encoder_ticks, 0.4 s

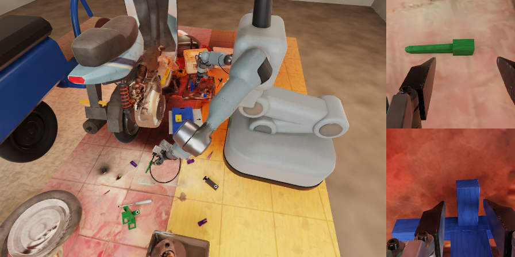R joints -52 65 56 49 138 28 57, 401 -549 18, 26 6 -96, -26 97 -1, 35. L joints 10 -34 90 -85 -94 -17 -23, 451 325 73, 65 -8 -76, -11 -99 1, 53. Camera 63 880 1126, 16 -63 -76, -97 -25 0
1458,2791,2688,2604,3622,2367,2697,35,2160,1656,3071,1084,974,1851,1788,53

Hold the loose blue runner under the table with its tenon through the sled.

1461,2792,2688,2598,3622,2365,2695,30,2160,1656,3071,1084,974,1851,1788,54
